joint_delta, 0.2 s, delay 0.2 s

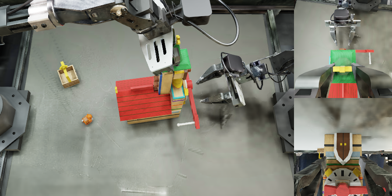R joints -37 -1 68 -61 -45 23, 75 -147 69, -12 86 -50, -99 -14 0, 54. L joints 3 11 -22 4 72 -2, 57 -45 304, 8 -50 -86, -99 -15 -1, 28. Camera -267 12 839, 38 0 -92, 1 -100 0

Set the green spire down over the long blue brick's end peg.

R500500500500500500501 L502494529499482499472
